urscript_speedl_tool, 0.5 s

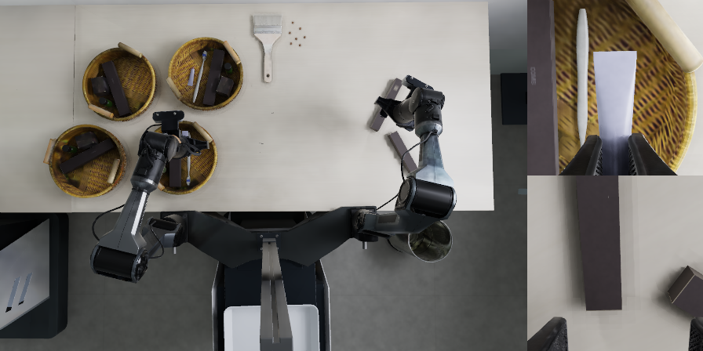R 383 1038 217, 0 100 3, 87 1 -49, 56. L -236 977 122, 3 99 11, 100 -4 5, 13. Camera 1146, -1 100 4, 100 1 0

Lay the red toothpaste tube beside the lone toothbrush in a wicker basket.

speedl(in_tool([-0.001, -0.017, 0.007, 0.00, -0.01, -0.04]), a=5) # right
rq_move(113) # right
speedl(in_tool([-0.028, -0.024, 0.002, 0.01, 0.00, 0.05]), a=5) # left
rq_move(231) # left
